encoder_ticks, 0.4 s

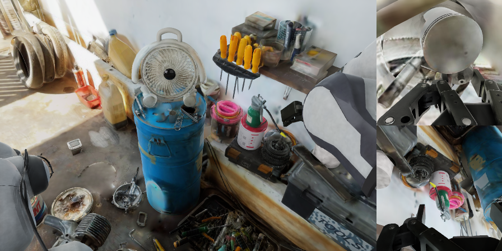R joints -2 -63 -9 -161 -2 127 -9, 351 -300 739, 49 3 -87, -2 100 2, 88. L joints 31 86 11 -62 14 151 -43, 516 730 90, -11 29 -95, -87 44 23, 38. Camera -110 5 1150, 74 -4 -67, -3 -100 2
2023,1327,1948,220,2020,3493,1944,88,2405,3025,2173,1338,2213,3767,1558,38

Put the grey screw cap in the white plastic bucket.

2023,1327,1948,220,2020,3493,1944,88,2415,3038,2164,1362,2200,3758,1578,0
